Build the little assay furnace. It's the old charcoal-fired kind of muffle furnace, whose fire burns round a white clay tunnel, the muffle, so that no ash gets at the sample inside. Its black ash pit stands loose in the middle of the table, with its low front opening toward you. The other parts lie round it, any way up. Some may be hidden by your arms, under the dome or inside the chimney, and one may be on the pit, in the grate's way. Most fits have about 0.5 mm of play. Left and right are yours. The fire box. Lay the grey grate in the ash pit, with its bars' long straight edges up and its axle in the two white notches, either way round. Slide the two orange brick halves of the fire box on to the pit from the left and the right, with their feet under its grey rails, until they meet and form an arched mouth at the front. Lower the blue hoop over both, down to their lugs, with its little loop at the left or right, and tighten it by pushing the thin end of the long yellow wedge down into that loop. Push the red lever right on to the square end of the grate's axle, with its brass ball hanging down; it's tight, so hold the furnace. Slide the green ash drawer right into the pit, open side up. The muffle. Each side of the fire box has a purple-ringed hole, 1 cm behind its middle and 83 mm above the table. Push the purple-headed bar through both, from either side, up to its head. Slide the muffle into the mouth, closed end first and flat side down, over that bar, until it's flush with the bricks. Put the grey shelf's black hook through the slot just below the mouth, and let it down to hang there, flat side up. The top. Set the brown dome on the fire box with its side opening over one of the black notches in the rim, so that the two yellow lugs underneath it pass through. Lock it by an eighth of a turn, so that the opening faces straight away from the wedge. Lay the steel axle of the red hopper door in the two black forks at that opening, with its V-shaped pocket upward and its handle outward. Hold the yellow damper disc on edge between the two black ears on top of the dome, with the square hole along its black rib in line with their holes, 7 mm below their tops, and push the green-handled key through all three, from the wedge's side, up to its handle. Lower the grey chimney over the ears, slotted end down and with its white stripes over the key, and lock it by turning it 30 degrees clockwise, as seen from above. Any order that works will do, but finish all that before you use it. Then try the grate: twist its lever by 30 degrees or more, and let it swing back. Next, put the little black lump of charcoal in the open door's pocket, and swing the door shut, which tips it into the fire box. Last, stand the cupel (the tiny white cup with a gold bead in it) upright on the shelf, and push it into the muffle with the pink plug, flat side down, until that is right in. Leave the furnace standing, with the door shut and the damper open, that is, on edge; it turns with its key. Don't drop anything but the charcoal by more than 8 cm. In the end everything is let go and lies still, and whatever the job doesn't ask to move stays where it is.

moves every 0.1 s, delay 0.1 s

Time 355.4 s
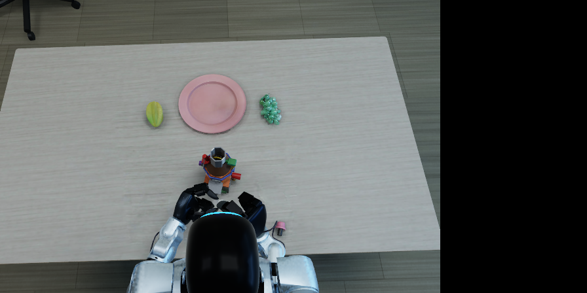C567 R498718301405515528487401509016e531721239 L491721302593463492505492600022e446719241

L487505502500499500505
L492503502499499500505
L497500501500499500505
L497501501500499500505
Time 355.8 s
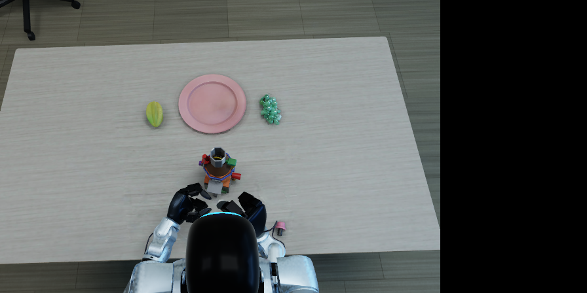C567 R498718301405515528487401509016e531721239 L489723302593463493505492600022e445719241

L498501501500499500505
L498501501
hold
hold
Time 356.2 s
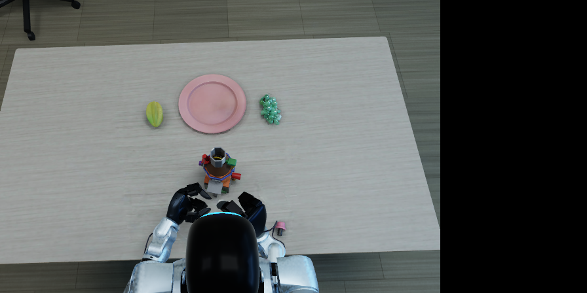C567 R498718301405515528487401509016e531721239 L488723303593463493504492600022e444718241

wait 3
L480506502501501505500
L459513504502502511500
L440517508503503523500
L432515511504503530500
L430512512504504537500
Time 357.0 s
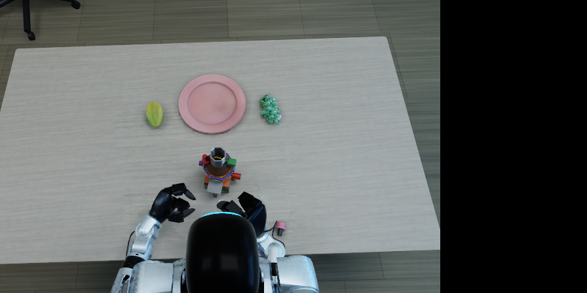C567 R498718301405515528487401509016e531721239 L471728304598486488511492599022e436713244

L430511513503503539500
L434510512501502539500
L437509512500500538500
L451506510500498530500
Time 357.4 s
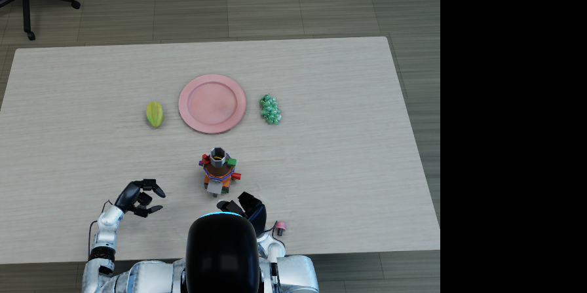C567 R498718301405516528487401509016e531721239 L450732306594529482519499598022e426705248

L462503509500498522500
L478500507501498512500
L486498506501498507500
L492497504502498503500
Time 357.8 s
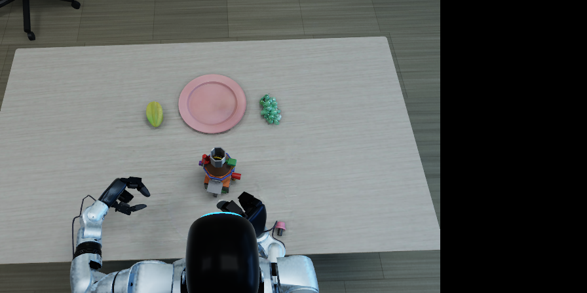C567 R498718301405516528487401509016e531721239 L442734307588545482519504598022e423701250

L493496504502498503500
L493496505502498502500
L494496504501498502500
L495497504
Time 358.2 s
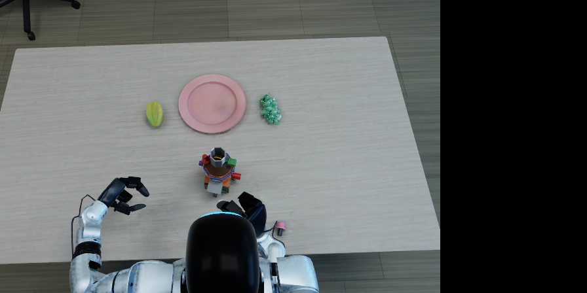C567 R498718301405516528487401509016e531721239 L441734308587546483518503598022e423701250

L497498502
L498499501
hold
hold
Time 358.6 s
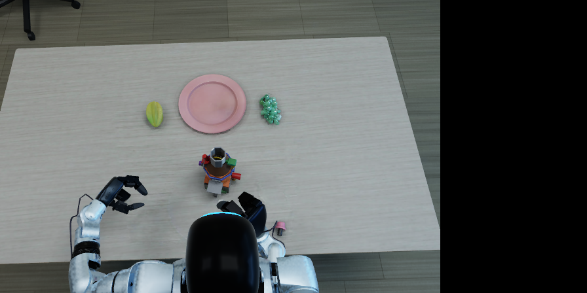C567 R498718301405516528487401509016e532721239 L441733308587547484517503599022e423700250

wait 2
R502519506502499492490
R504538513504498485490
R502548507506498473490
R500546497507499466490e528500503
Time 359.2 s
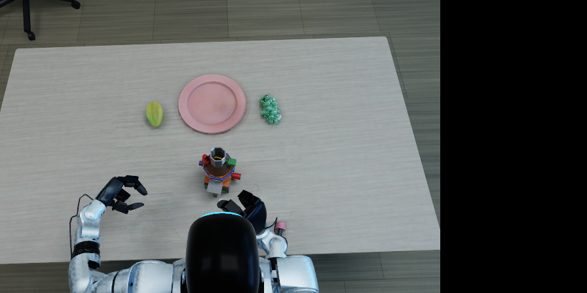C567 R498728304408529526471404504016e537722242 L440733308587547484517503599022e423700250

R497535487508499461490e534495492
R495526486508499460490
R491513488507501462490
R490508490506501462490
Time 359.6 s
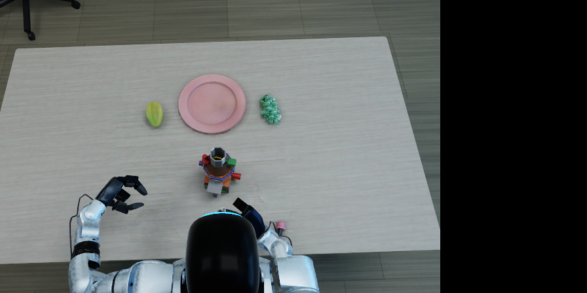C567 R498740299432568527429430496016e548721243 L440733308587547484517503599022e423700250

R490501495504502462490
R489496499502503462490
R488489515499504463490
R489488526496505463490
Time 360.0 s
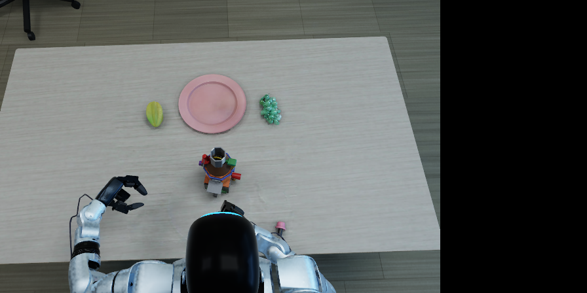C567 R495741300473591532404473494016e557718252 L440733308587547484517503599022e423700250

R492491538494504473490e486501561
R498498543494502482490e489493558
R503504535495502491490
R504505524496503497490
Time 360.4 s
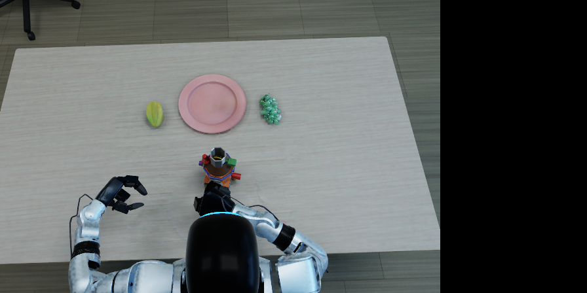C567 R492739313498596529400499497016e554718269 L440733308587547484517503599022e423700250

R502500514
R502496511
R501494508
R501493508
